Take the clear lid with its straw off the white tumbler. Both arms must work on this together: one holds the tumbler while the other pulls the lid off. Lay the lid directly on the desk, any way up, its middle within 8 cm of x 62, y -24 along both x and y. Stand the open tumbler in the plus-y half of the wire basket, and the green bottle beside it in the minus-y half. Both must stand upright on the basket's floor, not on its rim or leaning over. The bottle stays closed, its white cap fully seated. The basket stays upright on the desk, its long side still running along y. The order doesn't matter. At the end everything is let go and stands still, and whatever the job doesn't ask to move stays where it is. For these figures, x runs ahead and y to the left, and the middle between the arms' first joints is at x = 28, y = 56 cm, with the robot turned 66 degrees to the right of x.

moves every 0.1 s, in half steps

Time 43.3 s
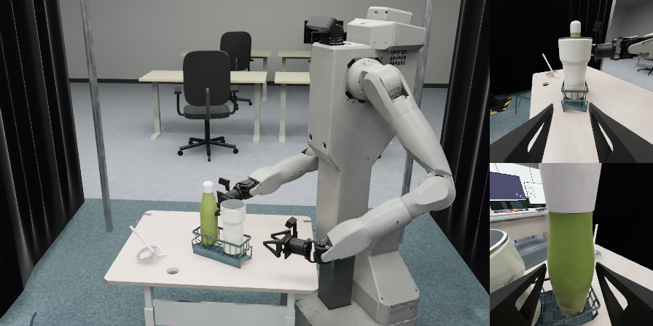C520 R466706677429512431430500572082e593686778 L523718639414505551551501586058e665664622

R550468550
R554452557
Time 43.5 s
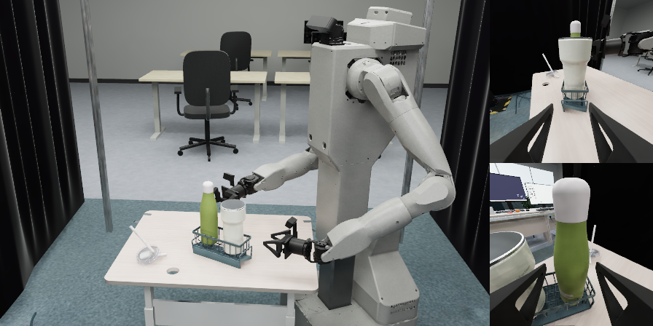C520 R471702682429513431430500572082e599685782 L523718639414505551551501586058e665664622

R553442555
R544442543
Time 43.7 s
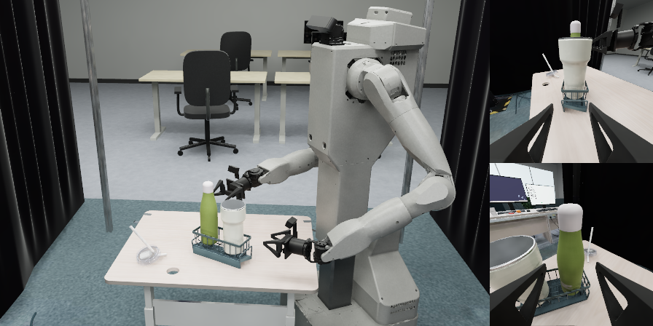C520 R476695687429513431431500572082e604684787 L523718639414505551551501586058e665664622

R535448532
R524468521
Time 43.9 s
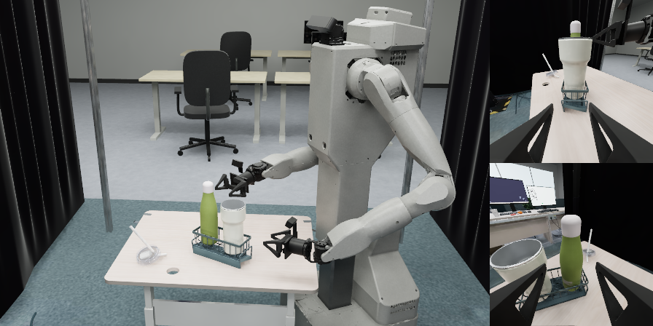C520 R479691690429513431430500572082e607683790 L523718639414505551551501586058e665664622

R514478514
R506490506
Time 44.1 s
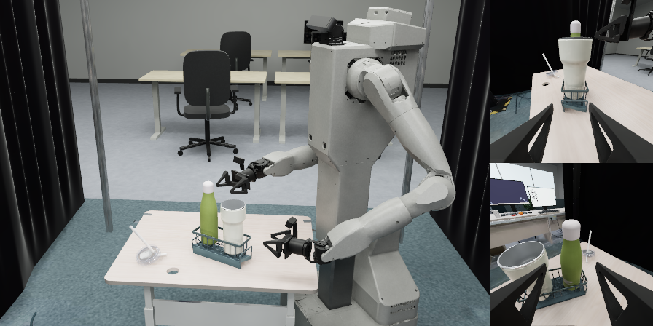C520 R480688691429513431430500572082e608683791 L523718639414505551551501586058e665664622

R503500503
hold
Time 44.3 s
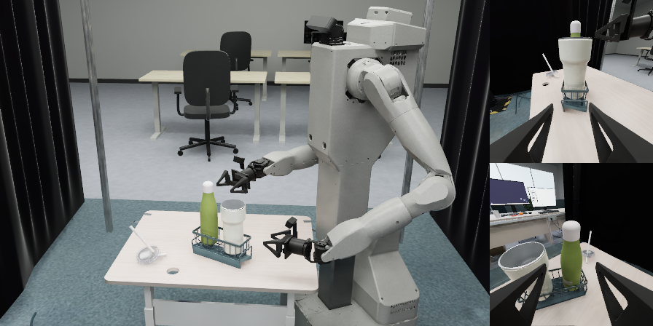C520 R480688691429513431430500572082e608683791 L523718639414505551551501586058e665664622

hold
hold
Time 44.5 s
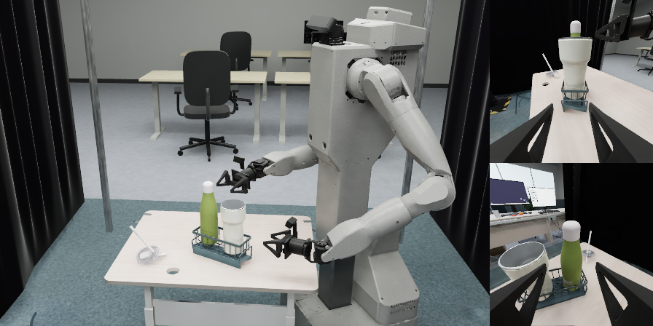C520 R480688691429513431430500572082e608683791 L523718639414505551551501586058e665664622

hold
hold
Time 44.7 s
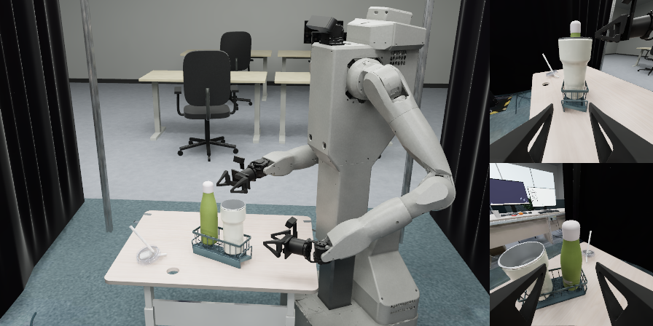C520 R480688691429513431430500572082e608683792 L523718639414505551551501586058e665664622

hold
hold
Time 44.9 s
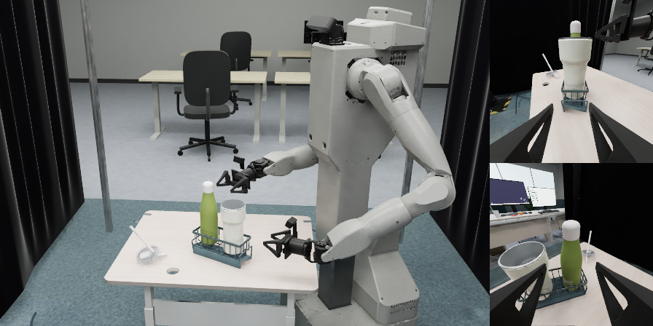C520 R480688691429513431430500572082e608683792 L523718639414505551551501586058e665664622

hold
hold
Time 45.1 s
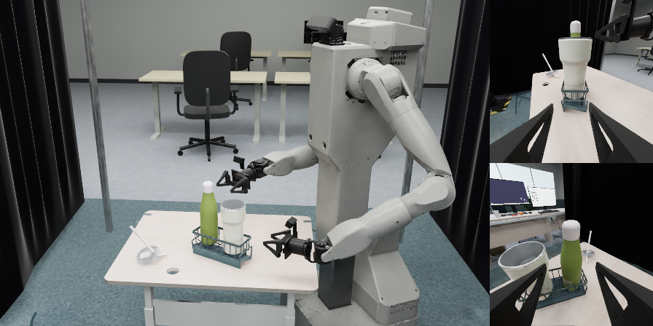C520 R480688691429513431430500572082e608683792 L523718639414505551551501586058e665664622

hold
hold
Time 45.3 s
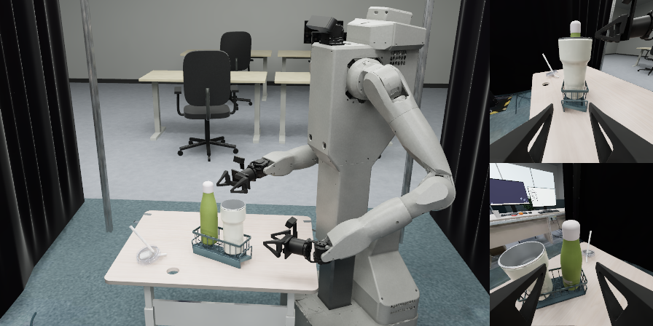C520 R480688691429513431430500572082e608683792 L523718639414505551551501586058e665664622

done
